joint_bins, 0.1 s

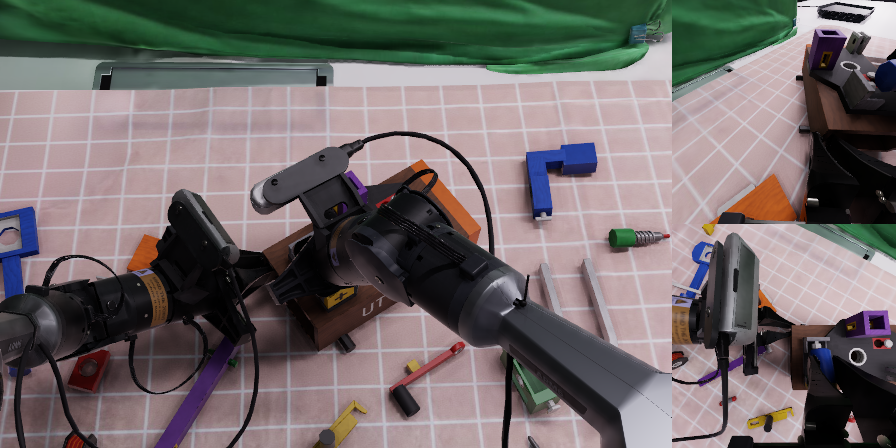R joints 41 115 -93 -5 43 10, 387 39 115, 39 28 -88, 57 -82 -1, 23. L joints -9 115 -50 65 -43 -33, 411 103 42, 51 -70 -51, -81 -59 0, 7. Camera -1 14 861, 49 1 -87, 3 -100 0

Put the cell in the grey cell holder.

128 128 128 128 128 128 0 128 128 128 128 128 128 0
